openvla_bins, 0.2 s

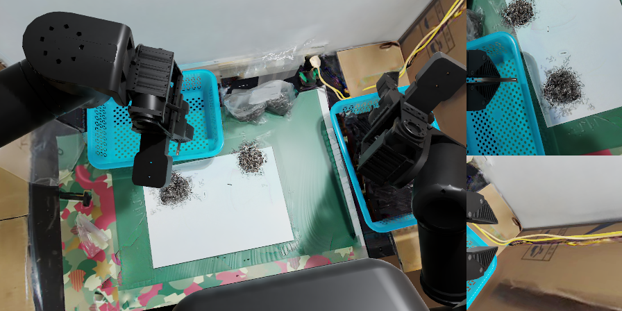R 325 -137 679, 38 -53 76, 85 52 -6, 31. L -105 -40 691, 5 13 99, -99 -13 7, 5. Camera 773, 0 -26 -97

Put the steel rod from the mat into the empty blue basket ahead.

128 128 128 128 128 128 77 114 121 135 129 125 124 0
